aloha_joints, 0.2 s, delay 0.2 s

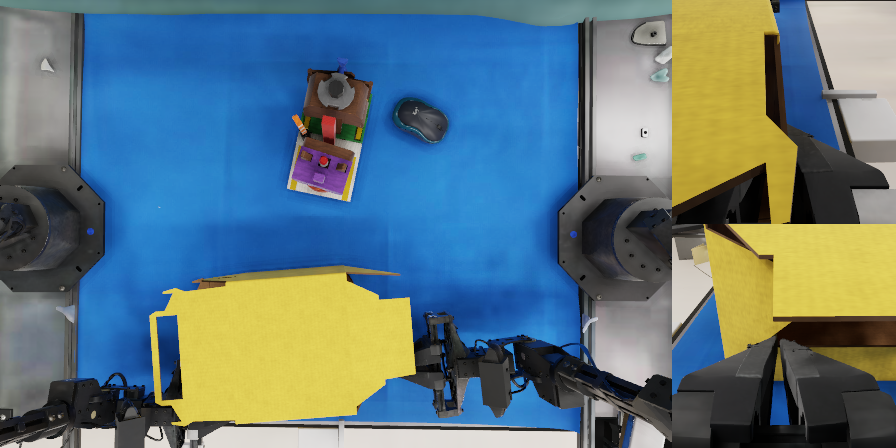R joints 47 33 51 42 -83 -2, -203 -95 63, -11 99 -5, 99 11 -1, 0. L joints -65 35 41 -65 -81 13, -268 133 64, 0 -100 -7, -100 0 0, 3. Camera 3 -3 722, 2 0 -100, 2 -100 0
[-1.134, 0.611, 0.711, -1.140, -1.415, 0.223, 0.04, 0.828, 0.583, 0.892, 0.732, -1.446, -0.042, 0.00]

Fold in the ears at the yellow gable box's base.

[-1.134, 0.611, 0.711, -1.140, -1.415, 0.223, 0.00, 0.666, 0.610, 0.995, 0.589, -1.544, 0.035, 0.01]
